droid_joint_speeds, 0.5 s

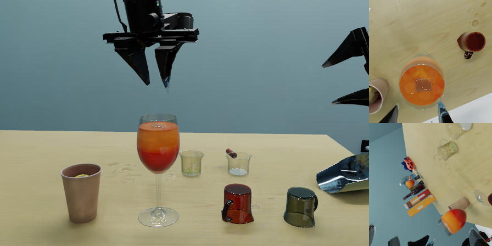R joints -26 86 79 -72 -65 40, 324 -289 250, 47 77 -43, -61 -6 -79, 82. L joints -50 101 121 -95 -6 -23, 236 50 262, 25 -13 -96, -45 -90 1, 36. Camera -332 -7 320, 97 2 -23, 2 -100 0

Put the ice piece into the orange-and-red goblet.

done
